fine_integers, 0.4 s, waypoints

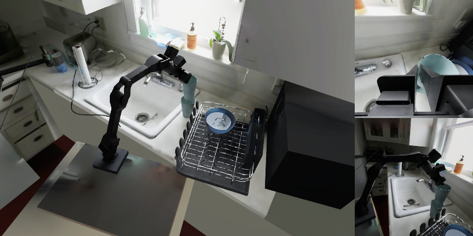R 468 -287 273, 58 -50 -64, -58 -81 10, 5. Camera -546 -543 1000, 67 20 -71, 29 -96 0
46836,-28711,27329,24676,-7249,10929,459

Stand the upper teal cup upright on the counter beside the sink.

48325,-29003,27919,24343,-7157,11390,0
